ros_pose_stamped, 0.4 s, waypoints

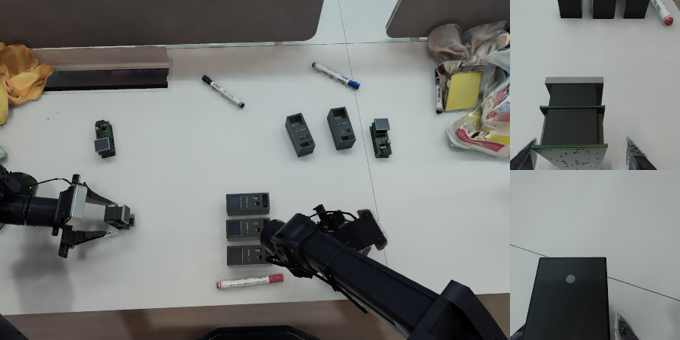R 280 -226 71, 30 -77 -57, -93 -36 0, 48. L 338 297 60, 1 -87 -50, -100 -1 0, 58. Camera 158 -3 756, 38 -2 -93, -3 -100 1
right_pose: {position: {x: 0.2798, y: -0.2264, z: 0.0706}, orientation: {x: 0.729, y: -0.502, z: 0.385, w: 0.263}}
right_gripper: {position: 0.0484}
left_pose: {position: {x: 0.3381, y: 0.2974, z: 0.0600}, orientation: {x: 0.615, y: -0.610, z: 0.354, w: 0.352}}
left_gripper: {position: 0.0577}

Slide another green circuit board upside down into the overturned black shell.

right_pose: {position: {x: 0.2828, y: -0.2275, z: 0.0805}, orientation: {x: 0.738, y: -0.500, z: 0.366, w: 0.267}}
right_gripper: {position: 0.0000}
left_pose: {position: {x: 0.3378, y: 0.2967, z: 0.0594}, orientation: {x: 0.614, y: -0.608, z: 0.358, w: 0.355}}
left_gripper: {position: 0.0580}
